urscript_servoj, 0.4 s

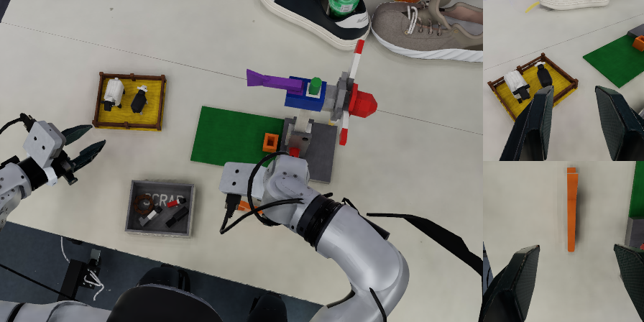R joints -104 -46 90 -7 48 61 53, 272 -58 99, -2 9 -100, 100 5 -1, 59. L joints 33 90 12 -5 -79 -8 -31, 290 260 140, 81 -47 -35, -50 -87 1, 34. Camera 79 -60 947, 28 8 -96, 27 -96 0
servoj([-1.8190, -0.8065, 1.5735, -0.1163, 0.8453, 1.0592, 0.9251]) # right
rq_move(71) # right
servoj([0.5686, 1.5726, 0.2090, -0.0932, -1.3796, -0.1432, -0.5336]) # left
rq_move(150) # left

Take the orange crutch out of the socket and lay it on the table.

halt
